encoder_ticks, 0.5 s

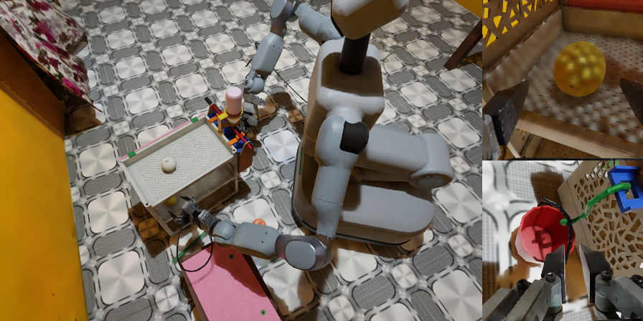R joints 14 39 -103 96 4 16 -3, 351 -84 179, 10 70 -71, 75 41 52, 15. L joints 55 -32 11 -77 -55 -16 10, 570 336 237, 86 -37 -34, -40 -92 0, 81. Camera 208 707 1366, 9 -49 -87, -98 -18 0
2204,2493,872,3140,2090,2227,2014,15,2676,1687,2178,1172,1419,1866,2163,81

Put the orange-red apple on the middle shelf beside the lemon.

2204,2493,872,3140,2090,2227,2014,16,2716,1727,2170,1136,1400,1846,2153,82
